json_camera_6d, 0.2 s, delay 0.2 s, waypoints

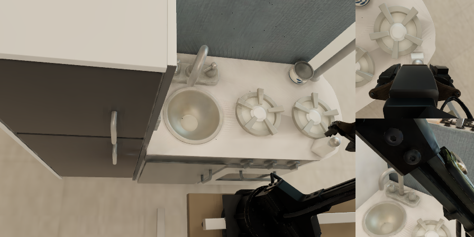R 401 50 721, -11 22 97, 81 58 -4, 56. Camera 701, 19 -35 -92
{"arm": {"position": [0.401, 0.050, 0.721], "rotation": [0.576, -0.781, 0.241, 0.810, 0.584, -0.041], "gripper": 0.056}}

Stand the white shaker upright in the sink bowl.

{"arm": {"position": [0.402, 0.055, 0.736], "rotation": [0.581, -0.779, 0.235, 0.808, 0.588, -0.046], "gripper": 0.056}}
